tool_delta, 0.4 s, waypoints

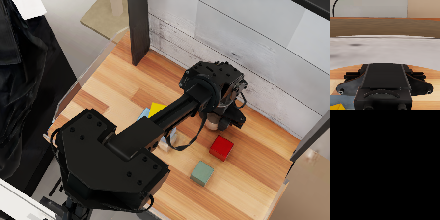R 86 743 277, 1 100 0, 84 -1 -55, 28. Camera 773, 0 93 36, 100 0 0

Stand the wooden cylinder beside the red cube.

R500503500501498501490
